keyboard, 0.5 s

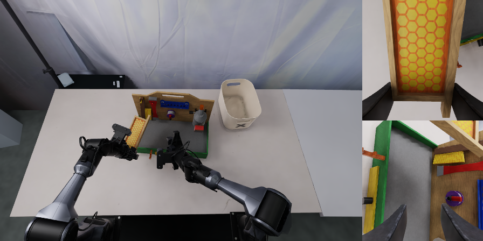R -34 800 322, -38 63 68, 2 -73 68, 40. L -216 822 301, 20 93 30, 91 -6 -42, 67. Camera 988, 2 88 48, 100 -2 0

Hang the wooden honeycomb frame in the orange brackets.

R> d5 r17 w7 i8 q15 l2 L> d46 r27 w26 i3 e15 j1 x4
